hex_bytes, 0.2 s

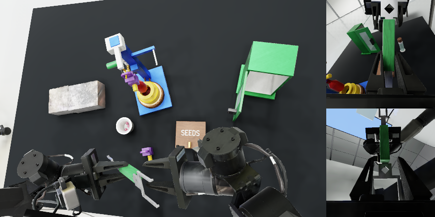R -136 450 -54, -97 25 -1, 11 40 -91, 39. L -205 479 -48, 99 7 14, 10 41 -91, 18. Camera 703, -23 96 18, 97 23 0

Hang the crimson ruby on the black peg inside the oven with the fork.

7FA80880A7F97F980191B8037FC802800800800FFF
